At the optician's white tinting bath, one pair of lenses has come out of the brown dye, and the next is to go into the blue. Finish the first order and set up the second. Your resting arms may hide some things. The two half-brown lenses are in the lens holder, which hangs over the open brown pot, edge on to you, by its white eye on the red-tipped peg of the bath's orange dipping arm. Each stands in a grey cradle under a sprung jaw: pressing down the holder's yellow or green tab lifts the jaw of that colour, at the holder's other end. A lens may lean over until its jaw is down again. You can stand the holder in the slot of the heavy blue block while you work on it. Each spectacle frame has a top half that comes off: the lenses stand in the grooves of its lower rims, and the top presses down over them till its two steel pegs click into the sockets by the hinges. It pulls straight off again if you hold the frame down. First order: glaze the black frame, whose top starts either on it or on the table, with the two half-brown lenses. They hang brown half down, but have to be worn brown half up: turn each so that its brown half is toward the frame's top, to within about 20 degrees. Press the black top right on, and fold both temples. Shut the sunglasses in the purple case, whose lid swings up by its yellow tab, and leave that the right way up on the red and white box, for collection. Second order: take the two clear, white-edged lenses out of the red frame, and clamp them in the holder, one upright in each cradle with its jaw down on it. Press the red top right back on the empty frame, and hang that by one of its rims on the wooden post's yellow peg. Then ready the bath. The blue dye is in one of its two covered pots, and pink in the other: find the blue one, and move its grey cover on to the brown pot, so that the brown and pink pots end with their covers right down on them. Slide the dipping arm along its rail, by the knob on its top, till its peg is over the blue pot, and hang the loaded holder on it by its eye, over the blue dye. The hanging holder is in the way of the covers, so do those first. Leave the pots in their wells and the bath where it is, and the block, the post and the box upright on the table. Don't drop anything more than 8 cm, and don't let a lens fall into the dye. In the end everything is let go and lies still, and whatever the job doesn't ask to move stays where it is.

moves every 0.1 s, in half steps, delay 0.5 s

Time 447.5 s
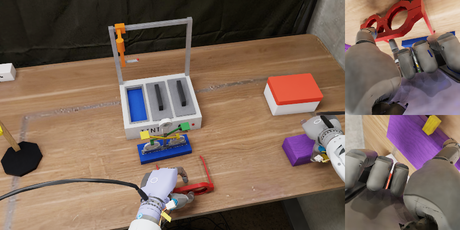C552 R611703380550586513494518402093e642636262 L512707346546587520469495595009e440660222

hold
hold
hold
L500472500
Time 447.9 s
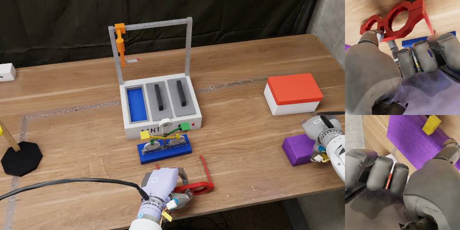C552 R611703380550586513494518402093e642636262 L513707346546587520469495595009e440660223

L500444500
L502452502
L502480502
hold
hold
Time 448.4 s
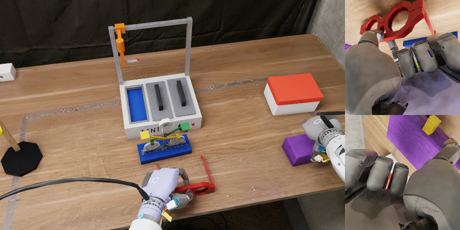C552 R611703380550586513494518402093e642636262 L513707345546587519469496595009e440660223

hold
L485492495500496510494
L468484489498494518494
L438466475497490534494
